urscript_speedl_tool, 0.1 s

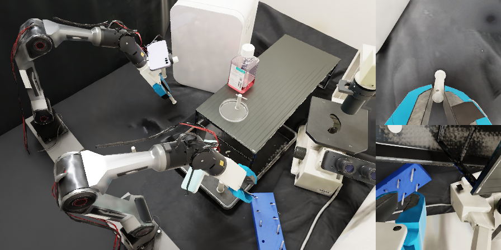R 185 782 374, 58 81 12, 43 -42 80, 22. L -81 853 828, 43 90 6, 13 0 -99, 12. Camera 904, 0 79 62, 100 0 0

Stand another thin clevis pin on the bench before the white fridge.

speedl(in_tool([-0.009, -0.036, 0.035, 0.10, -0.03, -0.26]), a=5) # right
rq_move(214) # right
speedl(in_tool([-0.003, -0.005, -0.001, 0.00, 0.00, 0.00]), a=5) # left
rq_move(255) # left
